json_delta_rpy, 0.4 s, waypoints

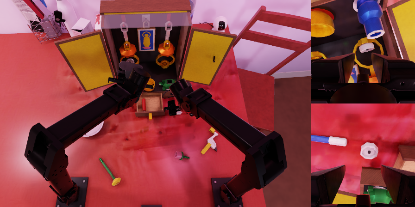R 338 -140 92, 35 -4 -93, -10 99 -8, 62. L 444 83 169, 81 9 -59, 6 97 23, 31. Camera -5 -4 861, 43 -2 -90, 0 -100 2

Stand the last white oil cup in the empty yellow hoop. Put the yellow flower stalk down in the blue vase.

{"right": {"position": {"x": -8.7, "y": -2.5, "z": -20.4}, "rotation": {"roll": 3.6, "pitch": -34.4, "yaw": -1.8}}, "left": {"position": {"x": -88.0, "y": 0.2, "z": -16.6}, "rotation": {"roll": 16.4, "pitch": 17.2, "yaw": -24.0}, "grip": 0.35}}
